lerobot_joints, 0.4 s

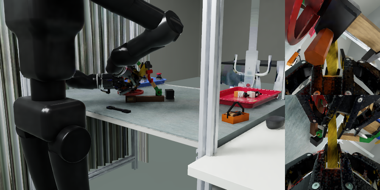R joints -52 -33 107 -115 126 -14 74, 378 -83 141, 91 23 -33, 14 59 80, 21. L joints -5 -1 -40 -75 42 -11 -8, 399 -53 113, 79 -61 -1, 36 45 81, 33. Camera -503 -952 289, 71 68 -19, 69 -72 -1
{"right_j1.pos": -52.2, "right_j2.pos": -32.6, "right_j3.pos": 107.2, "right_j4.pos": -114.6, "right_j5.pos": 126.2, "right_j6.pos": -13.7, "right_j7.pos": 74.5, "right_grip.pos": 24, "left_j1.pos": -5.0, "left_j2.pos": -0.9, "left_j3.pos": -39.7, "left_j4.pos": -75.2, "left_j5.pos": 41.5, "left_j6.pos": -11.0, "left_j7.pos": -8.0, "left_grip.pos": 38}

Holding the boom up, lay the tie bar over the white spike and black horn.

{"right_j1.pos": -52.2, "right_j2.pos": -32.6, "right_j3.pos": 107.2, "right_j4.pos": -114.6, "right_j5.pos": 126.2, "right_j6.pos": -13.7, "right_j7.pos": 74.5, "right_grip.pos": 12, "left_j1.pos": -5.6, "left_j2.pos": -0.3, "left_j3.pos": -40.7, "left_j4.pos": -75.0, "left_j5.pos": 42.0, "left_j6.pos": -11.5, "left_j7.pos": -7.6, "left_grip.pos": 19}
